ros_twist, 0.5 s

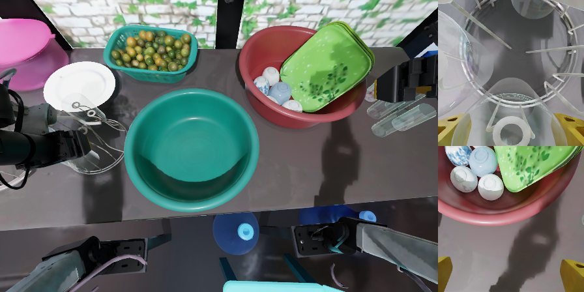R 280 -358 309, 48 -1 -88, 1 -100 2, 85. L 255 374 145, 36 10 -93, 28 -96 0, 62. Camera 65 29 570, 39 -7 -92, -7 -100 4

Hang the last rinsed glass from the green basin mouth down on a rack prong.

right_twist: {linear: {x: 0.000, y: 0.000, z: 0.000}, angular: {x: 0.00, y: 0.00, z: 0.00}}
right_gripper: {position: 0.085}
left_twist: {linear: {x: 0.006, y: 0.002, z: 0.042}, angular: {x: 0.00, y: -0.05, z: 0.00}}
left_gripper: {position: 0.077}
